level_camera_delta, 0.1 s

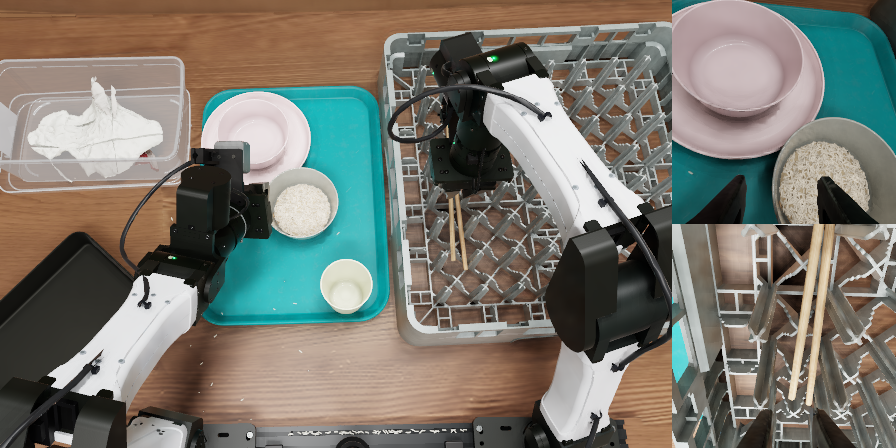R 170 772 317, 0 99 -12, 100 1 5, 19. L -130 796 330, 20 66 72, 98 -18 -10, 34. Camera 914, -1 95 33, 100 1 0

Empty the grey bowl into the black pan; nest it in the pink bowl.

R500500500500500500499 L504520490495504502499
